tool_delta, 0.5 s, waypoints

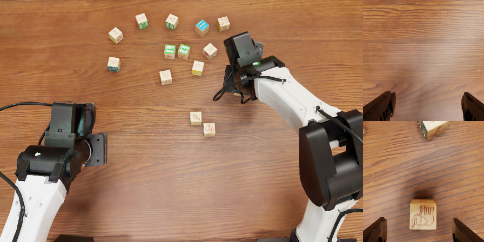R 161 841 409, 7 91 41, 99 0 -17, 57. L -211 770 216, -3 92 39, 100 3 2, 55. Camera 909, 0 94 33, 100 0 0

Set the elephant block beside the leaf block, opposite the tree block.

R479508541499499500499 L501500498498501498501
